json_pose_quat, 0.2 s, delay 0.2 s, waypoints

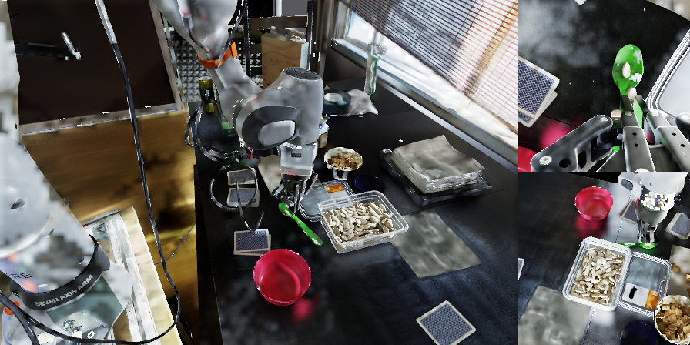R 481 -21 50, -2 -1 -100, 100 9 -2, 8. Camera 164 -395 579, 38 66 -65, 85 -53 -3
{"arm": {"position": [0.481, -0.021, 0.050], "rotation": [0.005, -0.674, -0.738, 0.011], "gripper": 0.008}}

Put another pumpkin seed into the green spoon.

{"arm": {"position": [0.481, -0.015, 0.037], "rotation": [-0.001, -0.685, -0.729, 0.001]}}
